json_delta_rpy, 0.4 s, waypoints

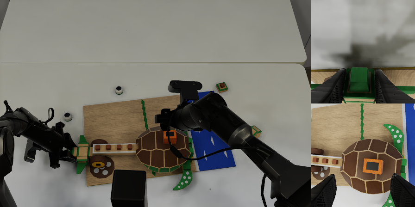R 301 -52 236, 40 30 -86, 19 -95 -25, 59. L 294 252 36, 4 -50 -87, 100 9 -1, 31. Camera -239 -34 1082, 58 3 -82, 6 -100 0

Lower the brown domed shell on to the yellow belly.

{"right": {"position": {"x": -0.2, "y": 0.1, "z": 0.2}, "grip": 0.60}, "left": {"position": {"x": 2.3, "y": -19.2, "z": -3.4}, "rotation": {"roll": 0.1, "pitch": 0.0, "yaw": 0.5}, "grip": 0.00}}
